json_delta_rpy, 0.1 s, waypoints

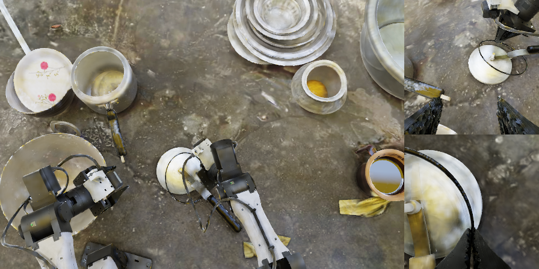R 337 56 48, 22 47 -85, 81 -57 -11, 4. L 224 250 208, 62 -46 -63, -65 -75 -9, 57. Camera 186 22 1095, 22 6 -97, 26 -97 0

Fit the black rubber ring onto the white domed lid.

{"right": {"position": {"x": 2.7, "y": 3.7, "z": 6.0}, "rotation": {"roll": -3.9, "pitch": 1.4, "yaw": -0.8}, "grip": 0.00}, "left": {"position": {"x": -19.2, "y": -5.4, "z": 1.6}, "rotation": {"roll": -3.5, "pitch": 4.3, "yaw": -4.4}, "grip": 0.62}}
